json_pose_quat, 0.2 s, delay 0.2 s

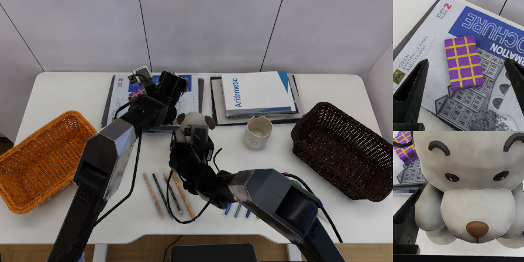R 412 17 109, 92 10 -37, 3 -98 -19, 89. L 549 156 124, 73 41 -55, 49 -87 0, 84. Camera -1 19 873, 49 -2 -87, -2 -100 2
{"right": {"position": [0.412, 0.017, 0.109], "rotation": [0.088, -0.827, 0.041, -0.553], "gripper": 0.089}, "left": {"position": [0.549, 0.156, 0.124], "rotation": [0.119, -0.852, -0.223, -0.459], "gripper": 0.084}}

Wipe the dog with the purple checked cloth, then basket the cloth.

{"right": {"position": [0.407, -0.003, 0.143], "rotation": [0.320, -0.831, 0.106, -0.443], "gripper": 0.062}, "left": {"position": [0.554, 0.159, 0.107], "rotation": [0.119, -0.851, -0.224, -0.460], "gripper": 0.083}}
